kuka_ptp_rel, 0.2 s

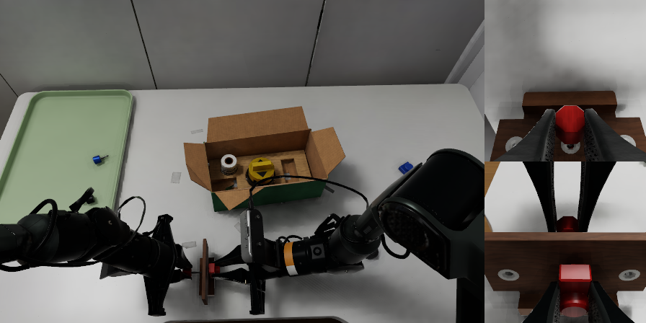R joints 39 124 -31 -51 -61 2, 173 37 43, -1 90 -44, 100 2 1, 16. L joints -34 94 -28 -58 24 -72, 169 100 48, 0 -42 -91, 100 1 0, 16. Camera -1 -2 698, 53 -1 -85, -2 -100 0

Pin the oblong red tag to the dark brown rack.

R: PTP_REL {A1 -0.11, A2 0.00, A3 0.06, A4 -0.09, A5 -0.04, A6 -0.05}
R: GRIP(0.9)
L: PTP_REL {A1 -0.14, A2 0.00, A3 -0.04, A4 0.30, A5 0.00, A6 -0.42}
L: GRIP(0.0)
